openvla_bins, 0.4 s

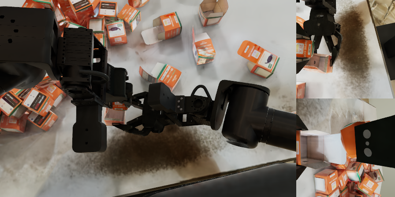R -72 41 786, -91 7 40, 8 -93 35, 47. L -62 5 666, 20 28 94, -98 6 19, 28. Camera 828, 0 -28 -96

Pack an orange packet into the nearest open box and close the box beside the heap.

121 128 130 138 123 119 8 127 130 134 131 129 131 0
